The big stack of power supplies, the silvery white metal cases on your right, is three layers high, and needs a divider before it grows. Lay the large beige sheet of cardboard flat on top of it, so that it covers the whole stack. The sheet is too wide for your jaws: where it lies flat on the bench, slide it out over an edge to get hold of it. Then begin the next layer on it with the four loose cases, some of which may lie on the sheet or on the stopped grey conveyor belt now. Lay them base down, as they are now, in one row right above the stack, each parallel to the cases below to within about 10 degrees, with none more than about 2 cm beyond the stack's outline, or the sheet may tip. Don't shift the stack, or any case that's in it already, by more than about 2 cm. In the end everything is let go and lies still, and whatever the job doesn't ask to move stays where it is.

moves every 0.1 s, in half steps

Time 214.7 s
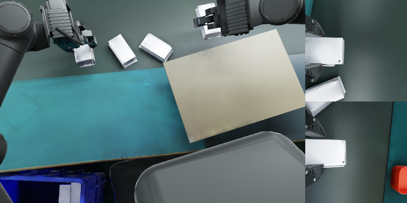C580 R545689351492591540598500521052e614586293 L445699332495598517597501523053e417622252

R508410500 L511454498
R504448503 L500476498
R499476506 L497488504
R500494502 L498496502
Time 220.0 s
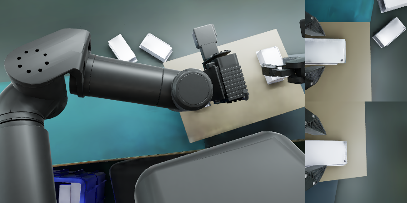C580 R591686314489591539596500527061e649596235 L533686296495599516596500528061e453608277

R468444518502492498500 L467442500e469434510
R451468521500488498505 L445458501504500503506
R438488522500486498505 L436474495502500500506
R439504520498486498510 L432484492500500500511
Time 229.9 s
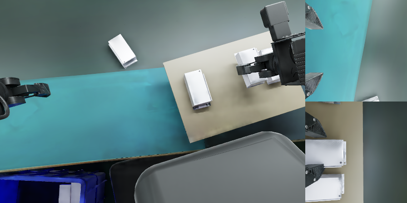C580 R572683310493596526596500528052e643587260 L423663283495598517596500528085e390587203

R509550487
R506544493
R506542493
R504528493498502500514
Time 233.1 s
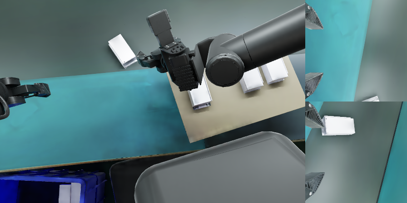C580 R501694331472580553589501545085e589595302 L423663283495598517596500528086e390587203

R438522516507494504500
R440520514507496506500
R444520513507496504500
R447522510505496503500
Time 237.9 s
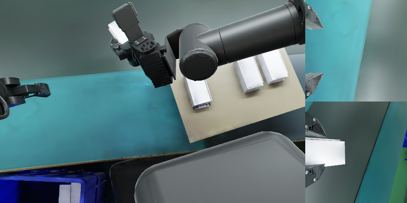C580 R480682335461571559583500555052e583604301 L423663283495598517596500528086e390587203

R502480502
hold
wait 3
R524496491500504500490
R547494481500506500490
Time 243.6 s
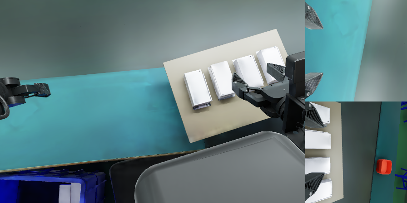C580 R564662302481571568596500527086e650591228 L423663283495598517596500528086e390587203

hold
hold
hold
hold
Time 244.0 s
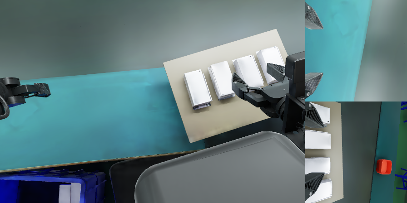C580 R564662302481571568596500527086e650591228 L423663283495598517596500528086e390587203

hold
hold
hold
hold
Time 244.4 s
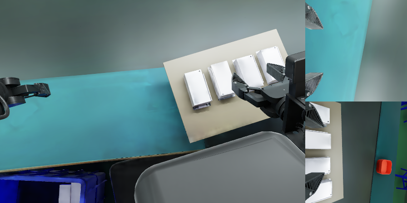C580 R564662302481571568596500527086e650591228 L423663283495598517596500528086e390587203

done
